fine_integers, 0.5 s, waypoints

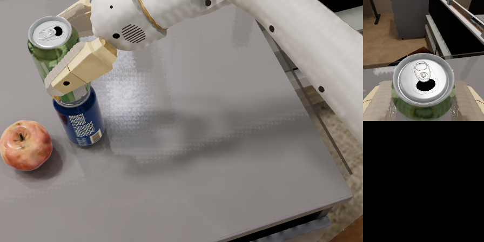R 617 49 197, 15 85 -50, 99 -17 0, 78. Camera 192 10 675, 49 -17 -85, -32 -95 0
61667,4912,19699,-17414,-14657,-10077,7816

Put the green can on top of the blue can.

61652,4901,19150,-17415,-14645,-10076,7244
